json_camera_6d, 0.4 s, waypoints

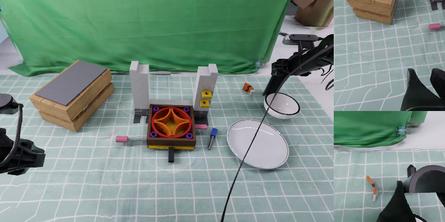R 404 -139 698, -1 4 100, 100 3 1, 52. L -257 80 372, 3 20 98, 99 11 -6, 27. Camera 517, 3 -68 -73
{"right": {"position": [0.404, -0.139, 0.698], "rotation": [0.027, -0.999, 0.045, 1.000, 0.027, 0.011], "gripper": 0.052}, "left": {"position": [-0.257, 0.080, 0.372], "rotation": [0.123, -0.973, 0.195, 0.992, 0.113, -0.059], "gripper": 0.027}}

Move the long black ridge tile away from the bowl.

{"right": {"position": [0.404, -0.151, 0.685], "rotation": [0.031, -0.998, 0.045, 0.999, 0.032, 0.016], "gripper": 0.011}, "left": {"position": [-0.257, 0.080, 0.372], "rotation": [0.123, -0.973, 0.195, 0.992, 0.113, -0.058], "gripper": 0.026}}
